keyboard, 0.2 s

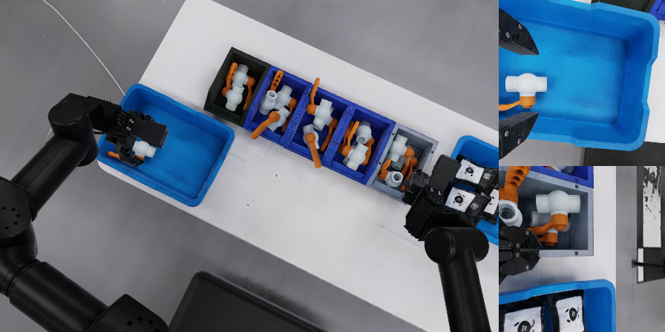R 448 1340 235, 25 82 52, 90 0 -43, 3. L -268 1321 310, 20 98 -6, -32 0 -95, 84. Camera 1410, 0 98 19, 100 0 0

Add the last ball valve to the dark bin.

R> x3 L> f10 x35
